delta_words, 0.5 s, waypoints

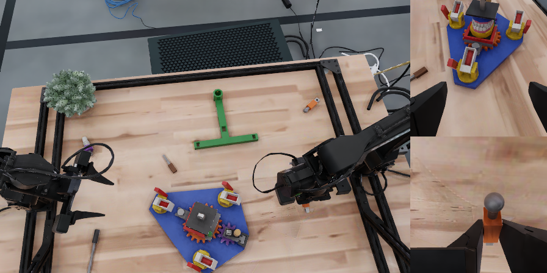R 257 839 189, 2 98 -18, 98 2 17, 14. L -248 719 167, 80 60 -11, -13 -1 -99, 69. Camera 884, -1 91 41, 100 2 0

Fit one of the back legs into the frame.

R left 106 up 39 away 87 tipaway 35 cw 3 tipleft 8 close 14 L right 0 tipaway 0 close 1
